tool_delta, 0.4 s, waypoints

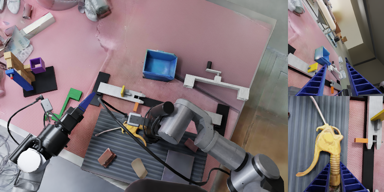R 6 1025 218, -39 91 12, 20 -5 98, 23. L -182 890 301, 53 6 84, 38 -91 -18, 47. Camera 1105, 0 95 32, 100 0 0

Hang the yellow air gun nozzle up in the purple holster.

R515523472499503502477 L500500500500500500499
